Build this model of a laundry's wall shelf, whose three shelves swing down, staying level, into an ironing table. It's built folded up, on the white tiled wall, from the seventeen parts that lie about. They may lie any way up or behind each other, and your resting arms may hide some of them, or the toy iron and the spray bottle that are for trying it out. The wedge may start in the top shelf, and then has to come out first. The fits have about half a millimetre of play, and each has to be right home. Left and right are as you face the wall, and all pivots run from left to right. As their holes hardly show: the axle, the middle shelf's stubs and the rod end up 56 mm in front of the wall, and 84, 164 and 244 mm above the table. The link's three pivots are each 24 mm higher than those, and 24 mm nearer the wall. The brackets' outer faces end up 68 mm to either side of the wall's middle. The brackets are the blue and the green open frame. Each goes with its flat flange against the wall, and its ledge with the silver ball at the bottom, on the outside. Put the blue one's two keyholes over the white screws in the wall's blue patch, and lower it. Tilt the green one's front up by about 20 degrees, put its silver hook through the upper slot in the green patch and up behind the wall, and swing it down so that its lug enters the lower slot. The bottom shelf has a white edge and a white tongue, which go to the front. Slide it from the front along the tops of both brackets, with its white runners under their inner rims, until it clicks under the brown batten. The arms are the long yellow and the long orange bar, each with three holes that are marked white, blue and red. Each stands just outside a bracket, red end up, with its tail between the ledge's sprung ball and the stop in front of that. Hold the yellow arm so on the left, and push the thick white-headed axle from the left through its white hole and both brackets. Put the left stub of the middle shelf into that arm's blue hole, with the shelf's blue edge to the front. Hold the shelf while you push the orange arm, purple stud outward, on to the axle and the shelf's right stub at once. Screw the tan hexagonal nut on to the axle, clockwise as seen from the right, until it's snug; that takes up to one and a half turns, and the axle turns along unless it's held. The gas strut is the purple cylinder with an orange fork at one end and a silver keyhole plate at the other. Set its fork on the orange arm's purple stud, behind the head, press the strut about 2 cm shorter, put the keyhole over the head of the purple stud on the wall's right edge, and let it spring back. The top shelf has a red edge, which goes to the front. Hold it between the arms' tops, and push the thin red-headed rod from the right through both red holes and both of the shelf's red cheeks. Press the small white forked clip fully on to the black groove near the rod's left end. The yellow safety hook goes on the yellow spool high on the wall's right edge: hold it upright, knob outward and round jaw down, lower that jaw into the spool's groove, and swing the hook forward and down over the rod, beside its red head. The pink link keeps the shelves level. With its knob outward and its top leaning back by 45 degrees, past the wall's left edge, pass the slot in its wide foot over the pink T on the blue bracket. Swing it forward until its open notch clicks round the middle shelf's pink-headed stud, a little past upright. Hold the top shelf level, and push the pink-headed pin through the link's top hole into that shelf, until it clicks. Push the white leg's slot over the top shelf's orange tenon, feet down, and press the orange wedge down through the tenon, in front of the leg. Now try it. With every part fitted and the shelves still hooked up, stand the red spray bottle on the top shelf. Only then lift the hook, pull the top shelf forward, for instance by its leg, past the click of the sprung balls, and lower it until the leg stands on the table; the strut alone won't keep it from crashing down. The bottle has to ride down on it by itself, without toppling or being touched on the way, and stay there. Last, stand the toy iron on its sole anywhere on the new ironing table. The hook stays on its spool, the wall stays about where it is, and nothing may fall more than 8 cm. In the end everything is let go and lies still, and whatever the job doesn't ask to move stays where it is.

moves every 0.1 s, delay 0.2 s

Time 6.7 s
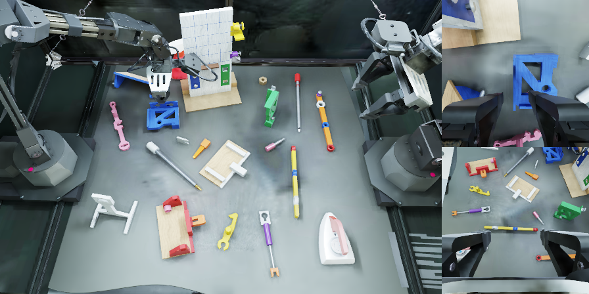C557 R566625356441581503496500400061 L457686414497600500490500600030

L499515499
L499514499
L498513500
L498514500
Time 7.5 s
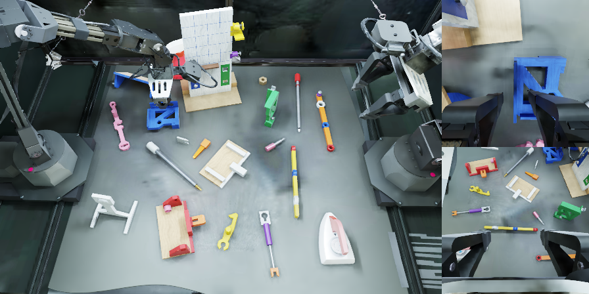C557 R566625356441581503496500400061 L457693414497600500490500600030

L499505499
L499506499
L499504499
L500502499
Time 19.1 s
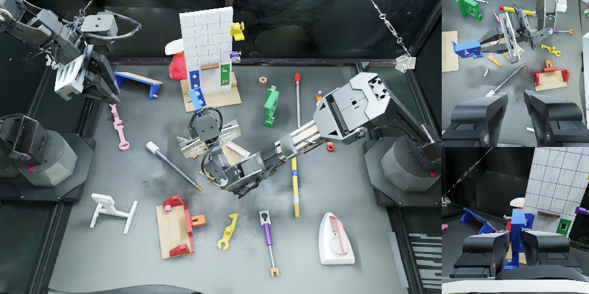C557 R485670392468500595406514469010 L448626362554584496496508600018

R494508526498506506491 L497502495505503499500
R494506522500503502491 L503505498503502502500
R495505513 L506508500502500503500
R496502506 L507507500501500503500
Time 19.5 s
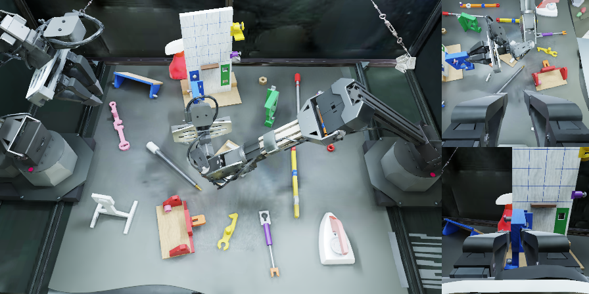C557 R483673402481501598402500481010 L443623359561579498502501600018

R497500502 L508507499501500503500
R497500500 L508508499501500504500
R497500500 L506506499501500503500
R497500500 L504503499
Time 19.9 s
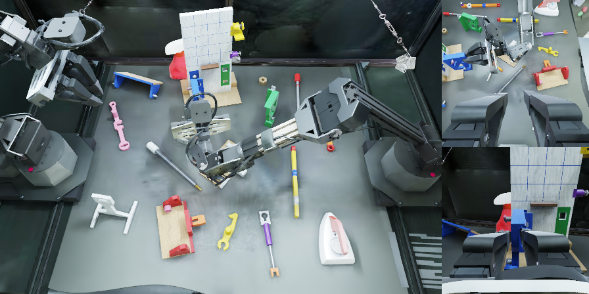C557 R483673404482501598402500482010 L443624359560580499502500600018

R498501500 L502501500
R498500501
hold
hold
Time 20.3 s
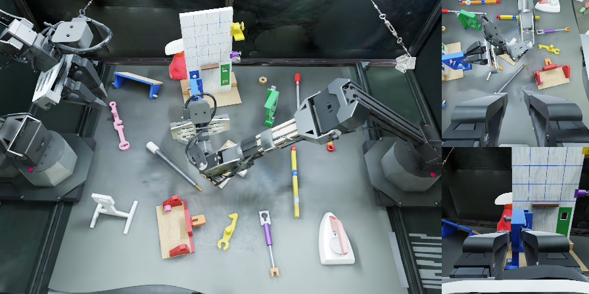C557 R482674404482501598402500482010 L444625359559581499502500600018

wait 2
R500501505
R498501508
R498500507
R498499507499500501491
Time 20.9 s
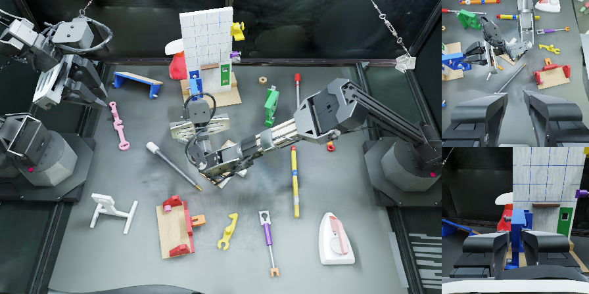C557 R482674405482501598402501482010 L444625359559581499502500600018

R498499506
R497499506
R497498507
R497499508
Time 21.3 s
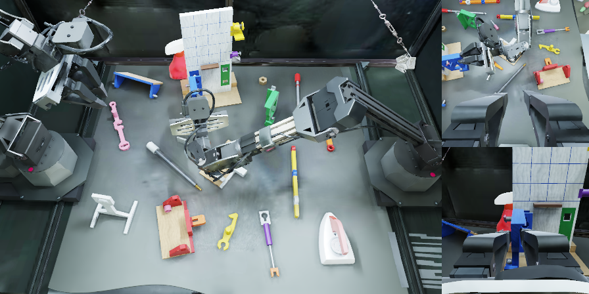C557 R481674408482501598402500482010 L444625359559581499502500600018

R498499505
R499499503
hold
R498499499
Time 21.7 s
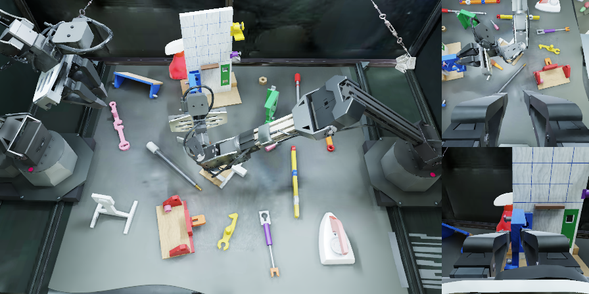C557 R481674410482501598402500482010 L444625359559581499502500600018

hold
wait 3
R500498502501501501491
R499498503
R499499504
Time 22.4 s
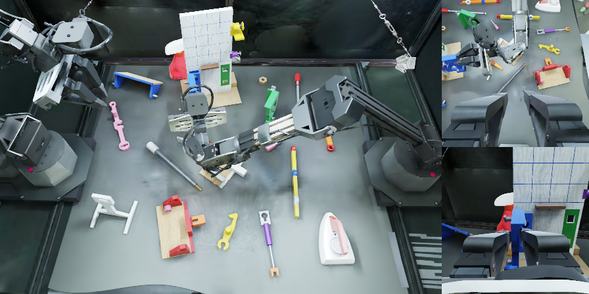C557 R480674410482501598402500482010 L444625359559581499502499600018

R500500506
R500499507
R500500507
R499500507
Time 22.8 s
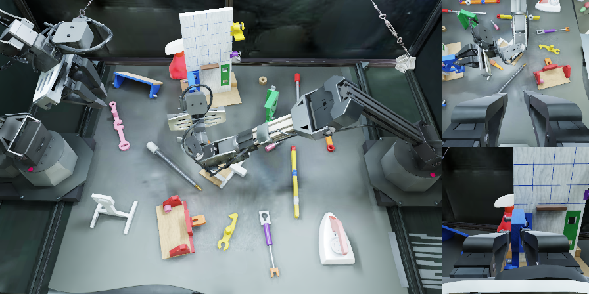C557 R480673411482501598402499482010 L444625359559581499502499600018

R499500507
R500500506
R500500504
R500500502
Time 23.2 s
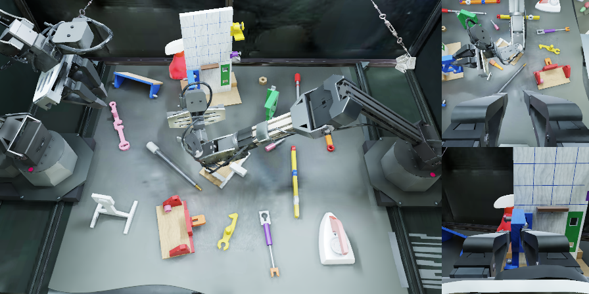C557 R480673413482501598402499482010 L444625359559581499502499600018

R500499502
R500500502
R500500502
R500500502
R500500500
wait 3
R500501500
R501502501
R501503501
R501504501
